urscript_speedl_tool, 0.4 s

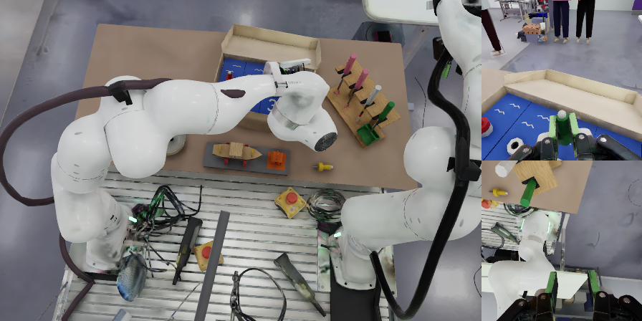R 541 771 554, 8 87 -48, 98 2 20, 41. L 135 980 701, -29 36 89, 95 -4 32, 15. Camera 1162, 1 93 37, 100 -1 0

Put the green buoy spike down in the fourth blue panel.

speedl(in_tool([0.000, 0.000, 0.000, 0.00, 0.00, 0.00]), a=5) # right
rq_move(131) # right
speedl(in_tool([-0.067, 0.109, -0.128, -0.33, 0.20, 0.21]), a=5) # left
rq_move(254) # left
